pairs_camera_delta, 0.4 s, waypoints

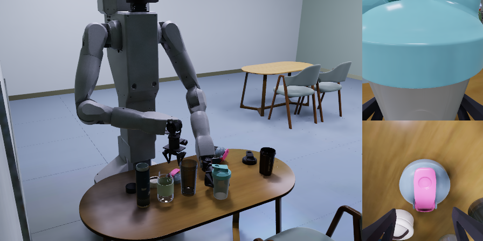R -36 225 1801, 0 94 35, 84 19 -51, 64. L 195 318 1661, 23 35 -91, -97 9 -21, 78. Base. Head 0 64. Camera 932, 0 -94 -34

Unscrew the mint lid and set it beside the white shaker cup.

R: position x=-3 y=-19 z=-16 rotation rx=-2.0 ry=+7.3 rz=-3.7 grip=+1 | L: position x=+4 y=+0 z=-3 rotation rx=+0.0 ry=-0.3 rz=-0.1 grip=-40 | base forward=+0 left=+0 turn_left=+0.0 | head pan=+0.0 tilt=+0.1
